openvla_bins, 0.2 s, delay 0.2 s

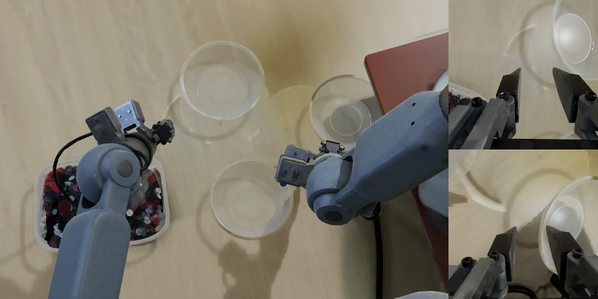R 190 14 1382, 7 -17 98, 24 -95 -18, 30. L -116 -42 1371, 20 -27 94, 85 -42 -30, 31. Camera 1428, 0 -27 -96

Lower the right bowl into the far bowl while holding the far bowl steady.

131 127 128 129 130 128 77 130 122 134 124 131 127 76
